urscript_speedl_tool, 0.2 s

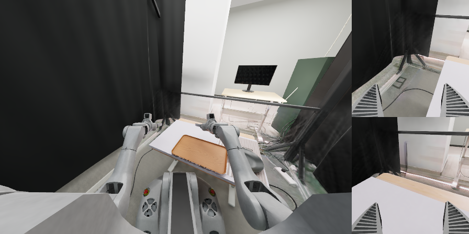R 242 458 753, -3 44 90, 100 0 3, 119. L -194 454 750, 2 43 90, 100 -2 -1, 119. Base. Camera 580, 0 45 89, 100 0 0

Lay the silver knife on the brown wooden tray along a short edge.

speedl(in_tool([0.000, 0.000, 0.000, 0.00, 0.00, 0.00]), a=5) # right
rq_move(3) # right
speedl(in_tool([0.000, 0.000, 0.000, 0.00, 0.00, 0.00]), a=5) # left
rq_move(2) # left
set_base([0.050, 0.009, 0.06])
